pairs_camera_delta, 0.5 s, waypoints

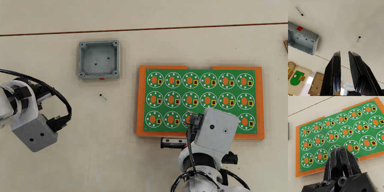R 93 46 642, 9 -57 81, 100 3 -9, 2. L -187 -5 675, 15 -12 98, -88 44 18, 14. Camera 690, -8 -26 -96

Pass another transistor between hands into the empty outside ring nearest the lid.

R: position x=+0 y=+0 z=+0 rotation rx=-0.1 ry=+0.1 rz=-0.2 grip=-2 | L: position x=-19 y=+3 z=+22 rotation rx=-3.0 ry=-7.2 rz=+9.9 grip=+1
